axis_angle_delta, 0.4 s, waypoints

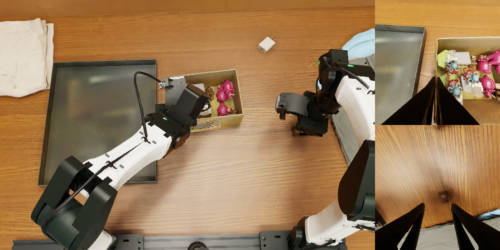R 304 -277 90, -4 12 -99, 96 -26 -7, 51. L 370 61 90, 65 5 -76, 7 -100 -1, 5. Camera 17 29 898, 34 0 -94, -2 -100 -1

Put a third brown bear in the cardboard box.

right position: -0.1 -0.9 -0.7; rotation: 0.18 -0.30 0.94 11.5; gripper: 5.7
left gripper: 0.0
